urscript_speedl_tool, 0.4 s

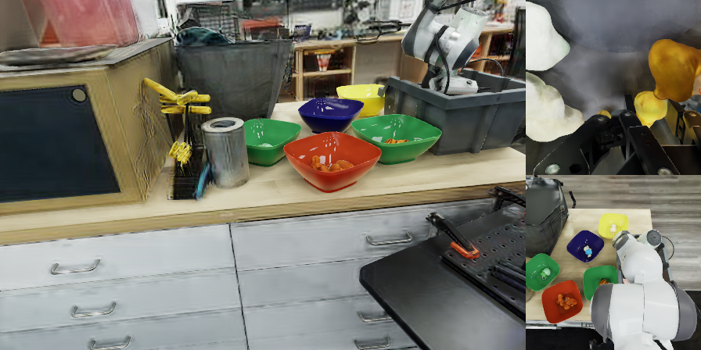R 528 370 1056, -10 93 37, -99 -11 -1, 33. Camera 402, -3 49 87, 100 7 0

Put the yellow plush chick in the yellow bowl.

speedl(in_tool([0.000, 0.001, -0.007, 0.00, 0.00, 0.00]), a=5)
rq_move(255)
